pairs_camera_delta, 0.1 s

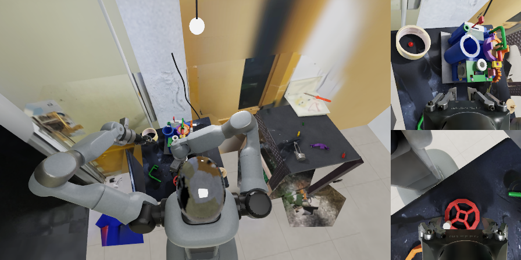R -96 308 1268, -7 72 69, -92 -32 24, 83. L -243 76 1208, 49 22 84, 86 -25 -44, 24. Camera 1247, -2 -54 -84

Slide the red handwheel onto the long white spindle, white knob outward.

R: position x=-2 y=+5 z=+2 rotation rx=-0.2 ry=-0.1 rz=+0.2 | L: position x=+0 y=+0 z=+0 grip=+1
